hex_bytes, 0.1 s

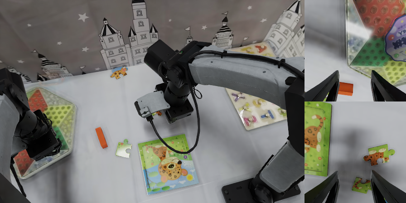R 44 629 274, -15 99 -6, -40 -1 92, 51. L -265 603 175, 1 100 -1, -58 2 81, 50. Camera 684, 0 90 44, 100 0 0

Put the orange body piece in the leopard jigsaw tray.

7D18B084580D8007A17278008008008008008007C7
